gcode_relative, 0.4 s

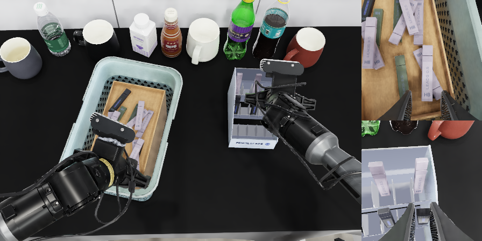R 365 -250 143, 60 -25 -76, -23 -96 14, 13. L 206 95 193, 43 -20 -88, -42 -91 1, 28. Camera -5 4 856, 40 -3 -91, -6 -100 1

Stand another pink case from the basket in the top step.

T1 G91 G1 X-0.3 Y-0.9 Z-19.2 A-0.2 B0.8 C0.0 S7.6
T2 G91 G1 X9.6 Y-4.5 Z-20.8 A1.2 B0.7 C0.0 S27.6
